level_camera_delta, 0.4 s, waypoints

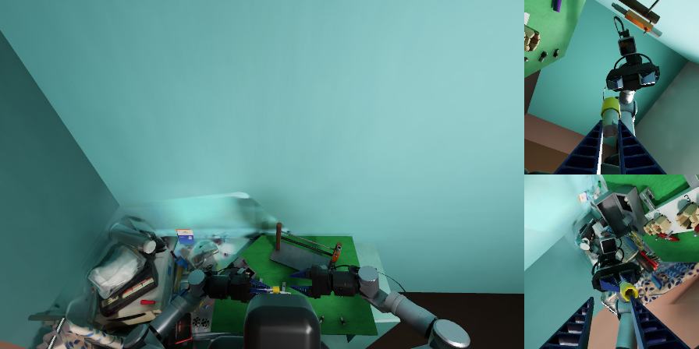R 100 999 399, -92 32 23, 10 74 -66, 41. L 3 1021 376, 100 0 -2, 1 -87 50, 18. Camera 1267, -1 71 71, 100 2 0

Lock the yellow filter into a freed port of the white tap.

R479519481494483530501 L500500499500500500482
